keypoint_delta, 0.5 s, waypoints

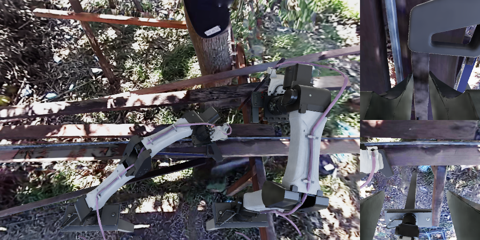R 321 578 377, -1 87 50, 100 0 1, 87. L 119 852 405, 36 93 6, 6 5 -100, 20. Camera 1648, 2 84 54, 100 -3 0

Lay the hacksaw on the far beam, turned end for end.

R500500500 L467425499509494524512495484
